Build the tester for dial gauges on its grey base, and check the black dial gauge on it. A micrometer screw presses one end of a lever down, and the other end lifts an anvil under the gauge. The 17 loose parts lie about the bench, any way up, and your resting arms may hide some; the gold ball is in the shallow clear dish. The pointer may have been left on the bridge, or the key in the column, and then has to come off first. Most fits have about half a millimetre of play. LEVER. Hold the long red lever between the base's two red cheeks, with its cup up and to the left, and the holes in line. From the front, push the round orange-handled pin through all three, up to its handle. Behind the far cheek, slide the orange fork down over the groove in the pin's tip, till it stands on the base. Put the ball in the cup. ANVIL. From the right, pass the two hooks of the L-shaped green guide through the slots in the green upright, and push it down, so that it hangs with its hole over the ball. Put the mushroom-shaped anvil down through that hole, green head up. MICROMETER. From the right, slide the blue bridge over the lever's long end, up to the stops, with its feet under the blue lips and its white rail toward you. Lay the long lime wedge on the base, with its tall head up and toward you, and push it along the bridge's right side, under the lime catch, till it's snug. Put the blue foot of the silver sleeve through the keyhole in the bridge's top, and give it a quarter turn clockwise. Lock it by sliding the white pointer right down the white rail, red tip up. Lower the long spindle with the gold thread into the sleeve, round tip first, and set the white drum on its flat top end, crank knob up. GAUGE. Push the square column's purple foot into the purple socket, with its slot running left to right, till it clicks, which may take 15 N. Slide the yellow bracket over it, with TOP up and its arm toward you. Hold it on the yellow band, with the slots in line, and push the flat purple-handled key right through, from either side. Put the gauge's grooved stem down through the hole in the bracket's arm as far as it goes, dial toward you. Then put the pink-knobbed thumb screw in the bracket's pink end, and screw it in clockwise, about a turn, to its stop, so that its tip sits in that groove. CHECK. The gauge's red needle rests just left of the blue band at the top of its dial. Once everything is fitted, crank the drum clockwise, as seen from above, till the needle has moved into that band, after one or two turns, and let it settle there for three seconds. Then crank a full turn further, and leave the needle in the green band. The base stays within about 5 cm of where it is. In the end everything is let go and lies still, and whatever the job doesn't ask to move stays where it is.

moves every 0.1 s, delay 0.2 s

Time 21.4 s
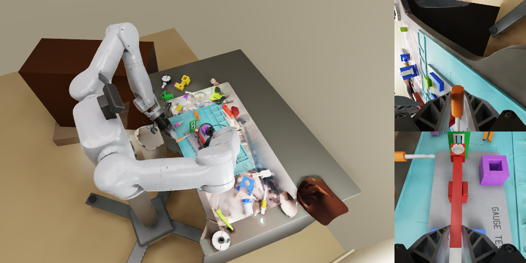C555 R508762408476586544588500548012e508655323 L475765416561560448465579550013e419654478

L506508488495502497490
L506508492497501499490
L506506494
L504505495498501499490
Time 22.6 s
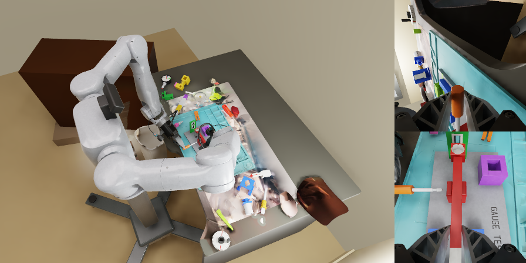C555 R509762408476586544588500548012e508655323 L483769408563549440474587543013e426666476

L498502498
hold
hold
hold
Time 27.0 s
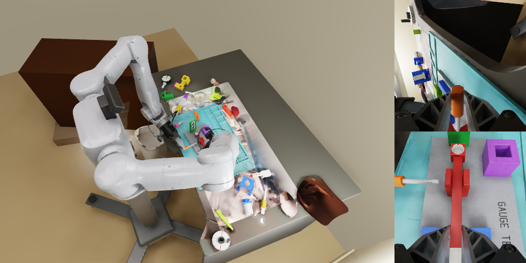C555 R509770408476587544588500548012e509660325 L483770408563549439474587543013e427667476

L506499503
L508499504
L507498503
L507498503
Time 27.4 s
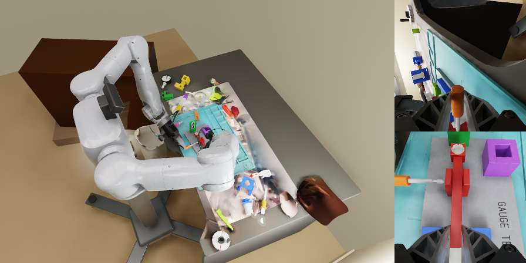C555 R509770408476587544588500548012e509660325 L484770409563549439474586543013e427667476

L509498505
L509498506
L500500500500500500490
hold
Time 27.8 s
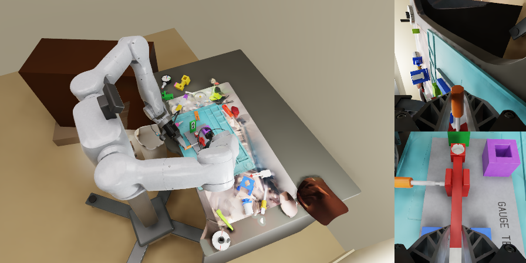C555 R509770408476587544588500548012e509660325 L485771409561549438474587543013e428667476

hold
hold
hold
L500500500
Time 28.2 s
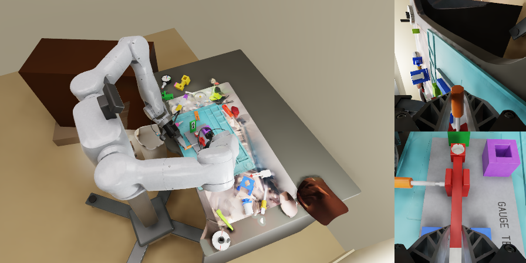C555 R509770408476587544588499548012e509660325 L485771409561549438474587543013e428667476

L499500499
L498498500501500499490
L498496501501500498490
L499497501
L501498502
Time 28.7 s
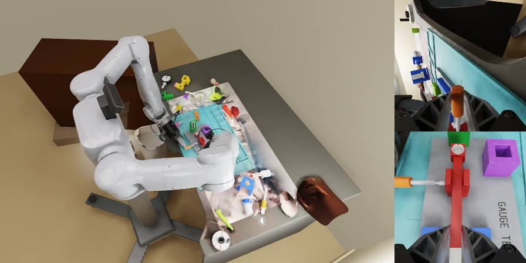C555 R509770408476587544588499548012e509660325 L484770409562549439475586543013e428667476

L504498502
L506498504
L507498504
L508498504
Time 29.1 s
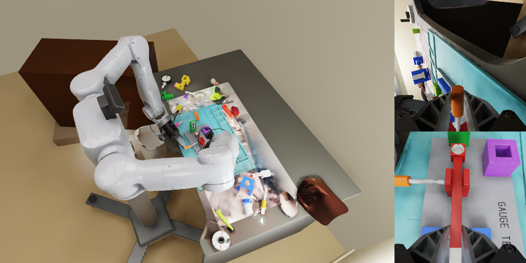C555 R509770408476587544588499548012e509660325 L484770409562549439475587543013e428667476

L510498506
L500500500500500500490
hold
hold
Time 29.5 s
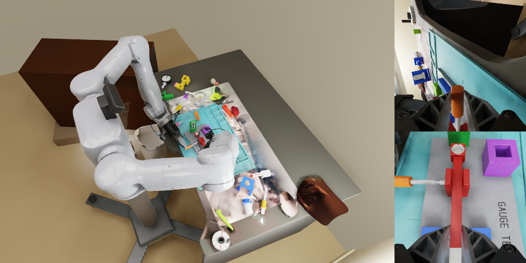C555 R509770408476587544588499548012e509660325 L485770409561548438475587543013e428666476

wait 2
L499500499
L498500499
L497500499500501500490
L496499499500502500490
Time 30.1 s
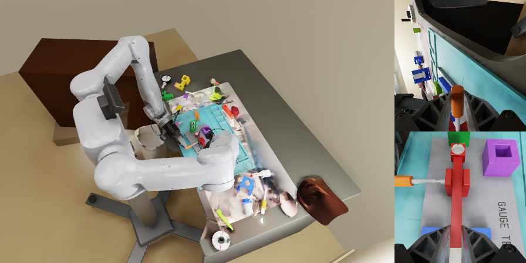C555 R509770408476587544588499548012e509660325 L485770409562548438475587543013e428666476

L498499499
L501498500
L504499502
L507499503
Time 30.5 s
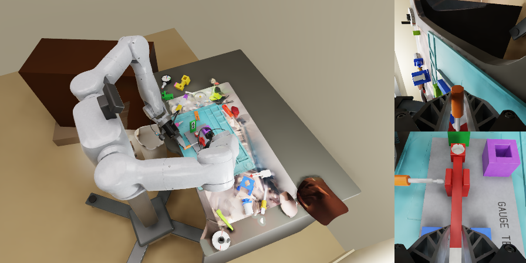C555 R509770408476587544588499548012e509660325 L484770409561549437475587543013e428666476

L507499503
L507498502
L509498504
L510498505
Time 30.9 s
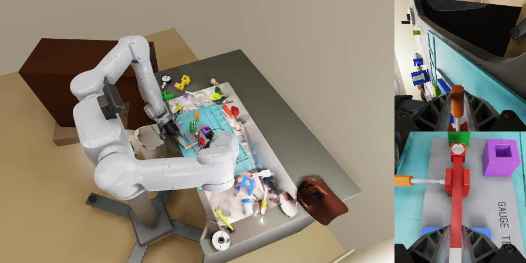C555 R509770408476587544588499548012e509660325 L485770409560549437475587543013e428666475

L512498506
L500500500500500500490
L500500500
hold
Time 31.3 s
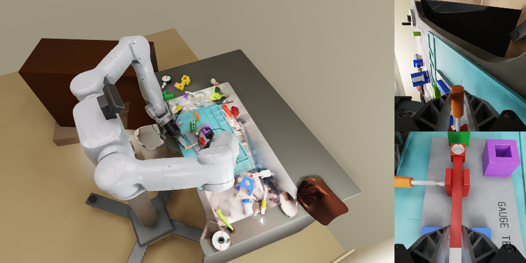C555 R509770408477587544588499548012e509660325 L485771409559549436474587543013e429666475

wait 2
L500499500
L499500499
L499498499501499499490
L499496499501499498490
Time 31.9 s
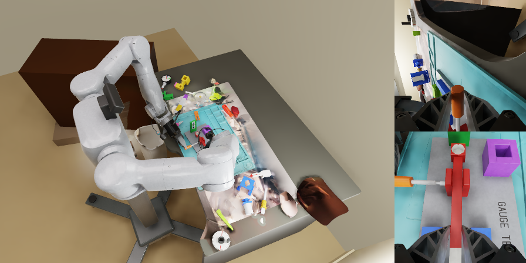C555 R509770408477587544588499548012e509660325 L485771409559549436474587543013e429666475

L500496500
hold
L503499502
L505500503
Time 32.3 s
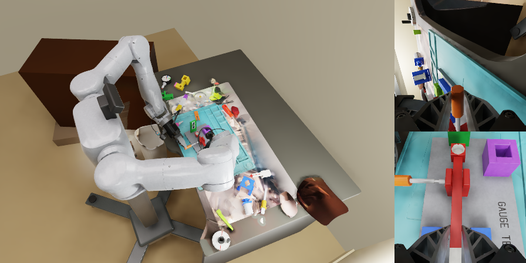C555 R509770408477587544588499548012e509660325 L485770409561548437476587543013e429666475

L505500503
L506499503
L506500503
L506500503
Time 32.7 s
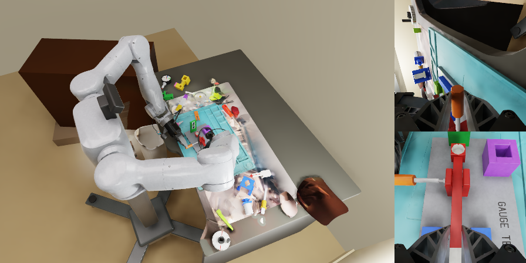C555 R509770408477587544588499548012e509660325 L486770410561548437475587543013e429666475

L506500503
L507500504
L507500504
L508500505
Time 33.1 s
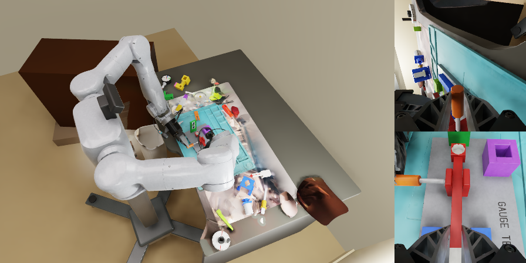C555 R509770408477587544588499548012e509660325 L488770410560548437475587543013e429666475

L507500505
L506500504
L507500504
L508500505
